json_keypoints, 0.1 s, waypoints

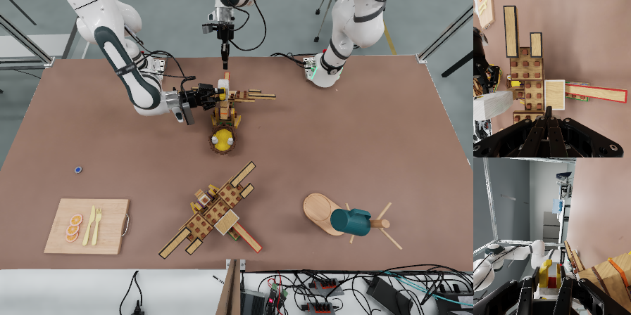R 291 -47 255, -19 98 -4, 11 -2 -99, 39. L 95 -38 215, 56 -5 -83, -83 5 -56, 0. Camera 827 28 939, -34 -2 -94, 0 100 -2
{"right": {"points": [314.6, -164.6, 259.5, 288.3, -46.4, 284.1, 294.6, -47.6, 225.1]}, "left": {"points": [28.5, -32.8, 314.8, 86.9, -37.9, 209.6, 103.5, -38.9, 220.7]}}

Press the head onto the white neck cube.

{"right": {"points": [321.5, -165.3, 249.0, 297.6, -47.4, 254.7, 299.7, -47.7, 234.7]}, "left": {"points": [28.4, -34.0, 314.9, 86.6, -38.4, 209.6, 103.3, -39.5, 220.8]}}
